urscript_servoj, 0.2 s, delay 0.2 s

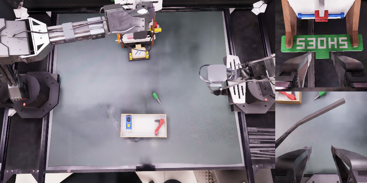R joints 9 -36 45 -4 62 10, -18 -237 187, -1 34 -94, 100 0 -1, 36. L joints 15 25 -17 61 76 87, 315 25 259, 85 8 -51, -8 100 2, 41. Camera -160 30 802, 21 0 -98, -2 -100 0
servoj([0.1508, -0.6326, 0.7937, -0.0670, 1.0734, 0.1699]) # right
rq_move(86) # right
servoj([0.2601, 0.4402, -0.2944, 1.0580, 1.3349, 1.5218]) # left
rq_move(61) # left

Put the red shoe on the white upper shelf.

rq_move(84) # right
servoj([0.1843, 0.4349, -0.3367, 1.0303, 1.4412, 1.4980]) # left
rq_move(178) # left
